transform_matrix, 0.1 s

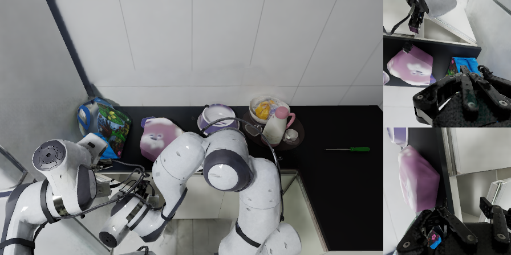R 369 143 439, 76 -31 -57, -53 22 -82, 62. L 347 274 700, 47 0 -88, -1 100 0, 0. Camera -137 21 1389, 66 -12 -74, -18 -98 0
right matrix: -0.385 -0.527 0.758 0.369 -0.923 0.223 -0.313 0.143 -0.004 -0.820 -0.572 0.439; gripper: 0.062
left matrix: -0.882 -0.006 0.470 0.347 -0.005 1.000 0.004 0.274 -0.470 0.001 -0.882 0.700; gripper: 0.000

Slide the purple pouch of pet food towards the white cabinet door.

right matrix: -0.402 -0.536 0.743 0.380 -0.916 0.243 -0.320 0.114 -0.009 -0.809 -0.588 0.460; gripper: 0.087
